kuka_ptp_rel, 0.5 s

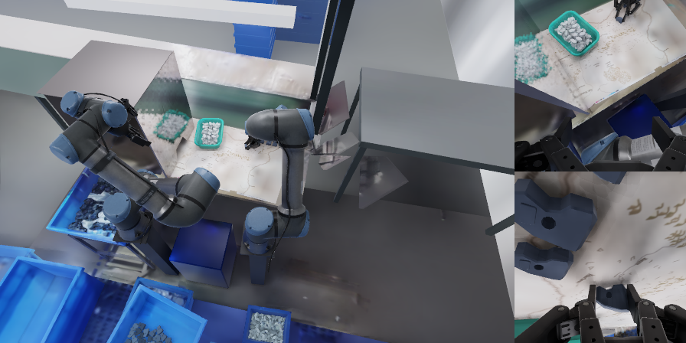R joints -82 -124 -103 -53 131 80, 554 -180 17, -24 63 -74, -96 -27 8, 36. L joints -17 -31 -103 -148 65 113, 221 192 415, 35 -29 -89, -63 -78 1, 87. Camera -462 -342 1250, 56 6 -83, 10 -99 0

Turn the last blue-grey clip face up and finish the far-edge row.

R: PTP_REL {A1 10.06, A2 5.00, A3 7.17, A4 -10.55, A5 -26.45, A6 21.03}
R: GRIP(0.0)
L: GRIP(87.6)
